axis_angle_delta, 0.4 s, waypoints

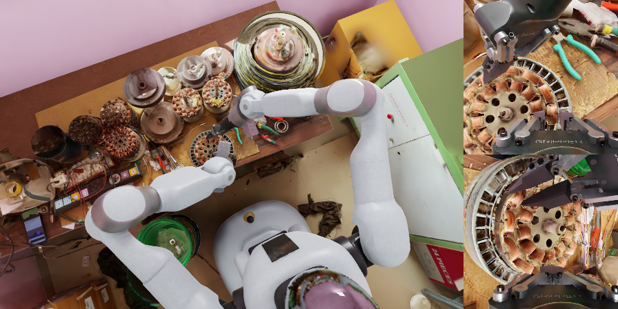R 513 29 497, 6 65 -76, -2 76 65, 0. L 424 -10 493, 29 -22 -93, -62 -79 -1, 20. Camera 231 59 1735, 14 -7 -99, -44 -90 0

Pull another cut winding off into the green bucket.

right position: -0.2 -0.4 -0.6; rotation: -1.00 0.07 0.00 0.9
left position: 0.0 0.0 0.0; rotation: 0.71 0.37 -0.60 0.2; gripper: 0.0
